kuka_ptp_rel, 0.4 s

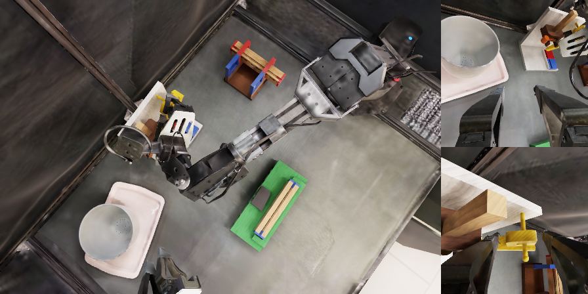R joints -16 43 -31 -59 94 53, 317 -42 161, 77 -43 -48, 7 -69 72, 50. L joints -13 -25 48 61 70 -138, 121 203 199, 76 -33 -56, -6 -90 44, 36. Camera 97 35 766, 12 -14 -98, -77 -64 0

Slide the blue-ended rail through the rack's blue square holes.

R: PTP_REL {A1 2.54, A2 -1.13, A3 1.09, A4 0.73, A5 2.29, A6 1.42}
R: GRIP(50.8)
L: GRIP(37.2)
